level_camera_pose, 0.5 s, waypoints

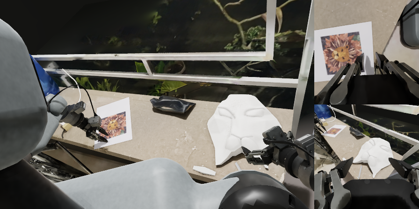R 104 657 388, -31 57 76, 93 1 37, 100. L -530 802 621, 26 96 2, 8 0 -100, 34. Camera 848, -23 70 67, 95 32 0
R526664347469557576593501537100 L368701405526596502508500400034

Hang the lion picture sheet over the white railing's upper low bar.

L371707403526597502509500400034
